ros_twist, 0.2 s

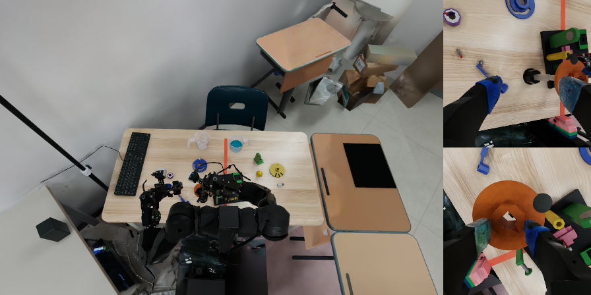R 217 119 169, 15 31 -94, 90 -43 0, 32. L 221 242 211, 57 -34 -75, -1 -91 41, 55. Camera -172 31 1268, 50 0 -87, 3 -100 2

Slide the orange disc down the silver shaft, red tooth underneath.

right_twist: {linear: {x: 0.004, y: -0.003, z: -0.013}, angular: {x: -0.01, y: -0.01, z: 0.00}}
right_gripper: {position: 0.001}
left_twist: {linear: {x: 0.000, y: 0.000, z: 0.000}, angular: {x: 0.00, y: 0.00, z: 0.00}}
left_gripper: {position: 0.056}
